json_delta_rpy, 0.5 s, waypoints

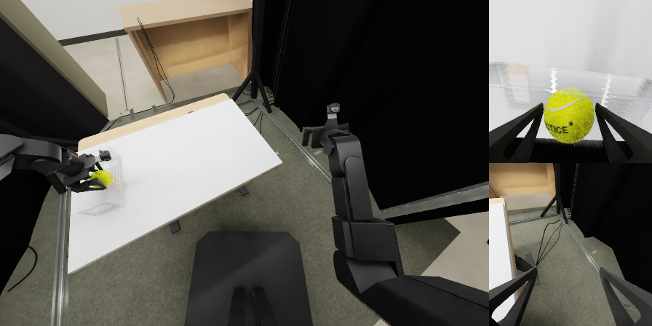R 603 -253 131, 84 -5 -54, 1 -99 12, 99. L 440 567 38, 3 -5 -100, -84 -54 0, 79. Base. Camera 219 26 545, 50 0 -86, 0 -100 1

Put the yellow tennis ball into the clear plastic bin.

{"right": {"position": {"x": 0.0, "y": 0.1, "z": 0.0}}, "left": {"position": {"x": -0.7, "y": -9.1, "z": 6.3}, "rotation": {"roll": -1.0, "pitch": 1.0, "yaw": 0.4}, "grip": 0.85}}
